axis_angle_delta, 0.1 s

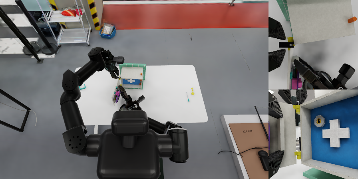R 530 113 119, 84 54 0, 0 1 -100, 70. L 582 127 210, -7 -27 -96, -98 22 2, 24. Camera -122 -30 1256, 49 1 -87, 1 -100 -1

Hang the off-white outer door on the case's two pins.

right position: 0.0 0.0 0.0; rotation: -0.80 0.59 0.13 0.1; gripper: 2.9
left position: 0.0 0.5 2.6; rotation: 0.87 0.24 0.44 0.2; gripper: 2.8
